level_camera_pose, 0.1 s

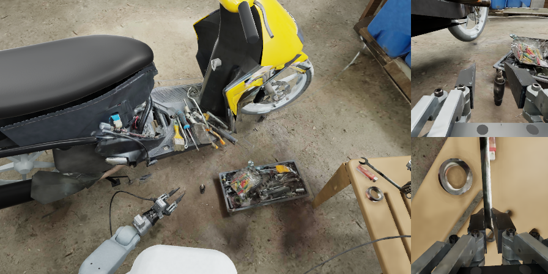R 670 901 310, -8 99 11, 73 -1 68, 9. L -85 1265 414, 71 9 70, 70 1 -71, 34. Camera 1434, 2 88 48, 100 -2 0
R667725328492599511573499568009 L479816354571509570570501429034

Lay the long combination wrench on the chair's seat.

R683727319492599512582500557000 L479816354571509570570500429034
